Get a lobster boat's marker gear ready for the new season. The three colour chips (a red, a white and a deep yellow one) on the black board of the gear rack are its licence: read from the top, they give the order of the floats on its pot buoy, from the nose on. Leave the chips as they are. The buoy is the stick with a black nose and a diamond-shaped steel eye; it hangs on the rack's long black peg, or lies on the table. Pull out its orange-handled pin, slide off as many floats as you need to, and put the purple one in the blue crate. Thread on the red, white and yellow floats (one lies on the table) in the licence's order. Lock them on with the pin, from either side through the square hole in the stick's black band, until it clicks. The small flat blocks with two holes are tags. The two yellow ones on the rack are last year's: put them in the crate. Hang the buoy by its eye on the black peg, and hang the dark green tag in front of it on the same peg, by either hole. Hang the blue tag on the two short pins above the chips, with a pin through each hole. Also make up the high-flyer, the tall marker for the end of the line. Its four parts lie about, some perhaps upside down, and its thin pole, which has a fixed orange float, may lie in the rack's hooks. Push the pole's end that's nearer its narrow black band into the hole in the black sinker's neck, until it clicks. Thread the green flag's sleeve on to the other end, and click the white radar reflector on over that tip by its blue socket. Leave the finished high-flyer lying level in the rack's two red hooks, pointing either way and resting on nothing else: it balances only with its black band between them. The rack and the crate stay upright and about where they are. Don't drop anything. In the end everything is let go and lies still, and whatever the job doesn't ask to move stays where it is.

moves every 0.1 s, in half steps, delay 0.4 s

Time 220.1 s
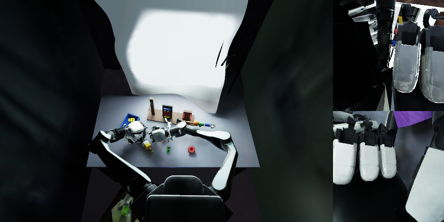C559 R484804388489597522591501541053 L457805374547577457571497570025

R500500500500500500505
hold
hold
R502474493
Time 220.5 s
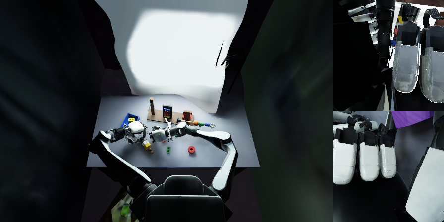C559 R484804388489597522591501541055 L457805374547577457571497570025

R505450488
R503442480501494502500
R502448479502490501500
R501460462498484501500
R496462443496476501500
R497472453496480501500
R499482475498488501500
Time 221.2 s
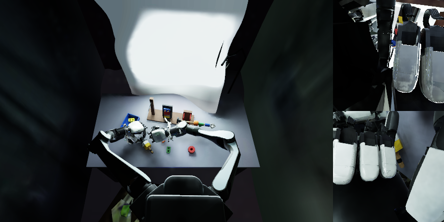C559 R484797385488597520591502542055 L457805374547577457571497570025

R503490489498496499500
R501492498498498499505
R501494502500500500505
R497496505500500500505
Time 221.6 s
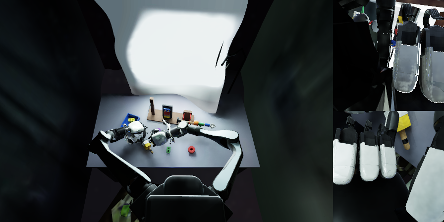C559 R483791375486598515584504554055 L457805374547577457571497570025

R495496506
R481492506502500499505
R468488503504500501500
R451490481509494502505
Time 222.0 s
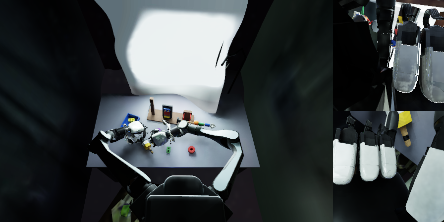C559 R483790375486598514584504554055 L457805374547577457571497570025

R441494463511490501500
R459496468506492500500
R464504463504490501500
R472512467506492498500
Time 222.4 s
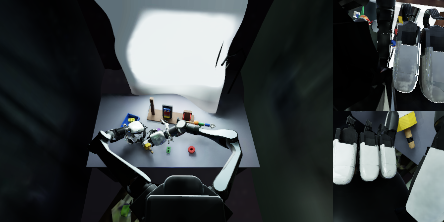C559 R479789375486598515584503554056 L457805374547577457571497570025

R475514470506494498500
R481518470504494499500
R486518473
R490518480501498498500
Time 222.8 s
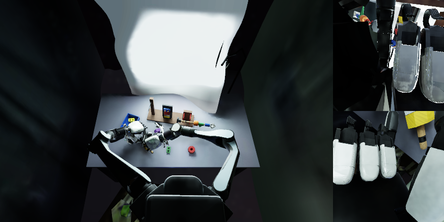C559 R472789369486597519581500559056 L457805374547577457571497570025

R492514486
R492512488
R494512487501498498500
R494512487
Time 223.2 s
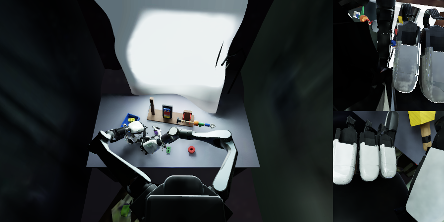C559 R469793364486597521579498561057 L457805374547577457571497570025

R492510488
R495506491
R498504494
hold
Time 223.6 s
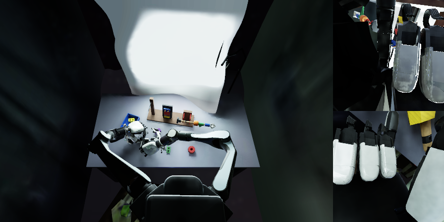C559 R468795362488597522579496562057 L457805374547577457571497570025

hold
hold
R499512498
R499522498498500501500
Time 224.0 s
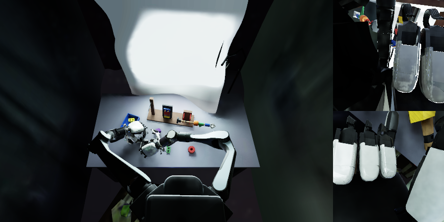C559 R467797361488597522579496562057 L457805374547577457571497570025

R501526498
R502522501496500501500
R502518501
R502516499
R502516499
R500516500
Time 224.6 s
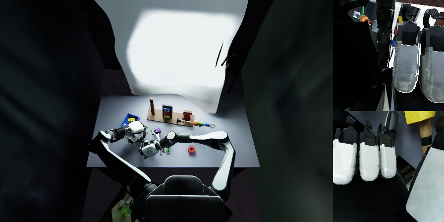C559 R467800360487597522578497562057 L457805374547577457571497570025

R501512502
R501506502498500501467
R501500502498500501467
R502500501498500499478
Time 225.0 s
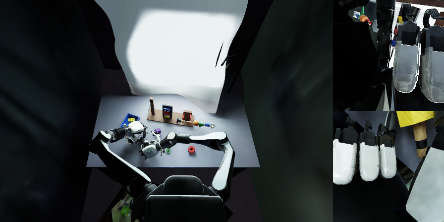C559 R467803360486597521578497563057 L457805374547577457571497570025

R500500500498500501487
R500500500500500500487
R500500500500500500487
hold
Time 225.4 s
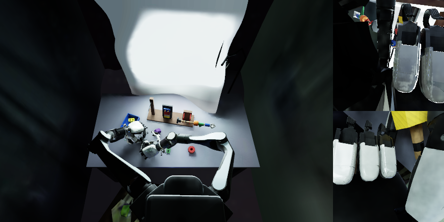C559 R467804360486597520578498562044 L456805374547577457571497570025

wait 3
R511500486
R522500475
R530500466
R531500464
R532500466
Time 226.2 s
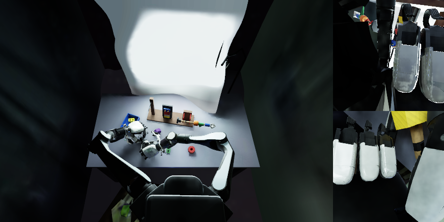C559 R467804360486597520578498562044 L456805374547577457571497570025

R530500466
R530500466
R532500466
R532500466
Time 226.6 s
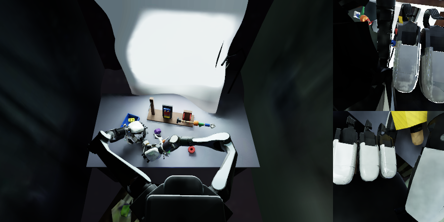C559 R472804355486597521578498562044 L457805374547577457571496570025

R532498468
R534490475496500499490
R539482484494498500490
R557476494492498502490
